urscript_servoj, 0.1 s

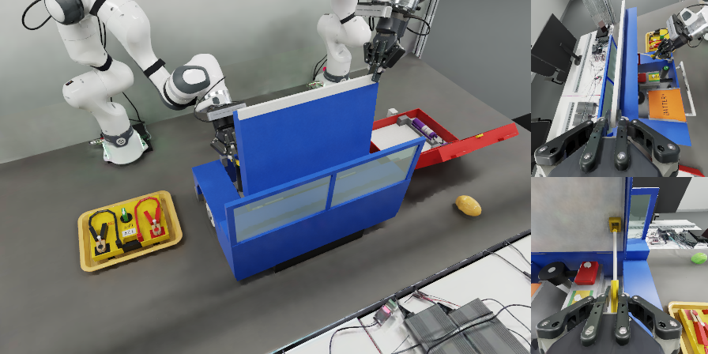R joints 18 -1 18 -134 -80 152 106, 514 -190 272, 74 0 -67, 0 -100 0, 16. L joints -63 13 47 -80 -32 115 77, 637 179 550, 32 -46 -83, -94 -10 -31, 15. Camera 1335 -459 1077, -64 29 -71, 41 91 0
servoj([0.3222, -0.0103, 0.3195, -2.3424, -1.3946, 2.6516, 1.8467]) # right
rq_move(208) # right
servoj([-1.1022, 0.2348, 0.8279, -1.3948, -0.5602, 2.0039, 1.3443]) # left
rq_move(209) # left

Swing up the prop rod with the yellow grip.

servoj([0.3250, -0.0215, 0.3209, -2.3460, -1.3775, 2.6493, 1.8333]) # right
rq_move(255) # right
servoj([-1.1027, 0.2280, 0.8284, -1.4016, -0.5581, 1.9982, 1.3495]) # left
rq_move(255) # left
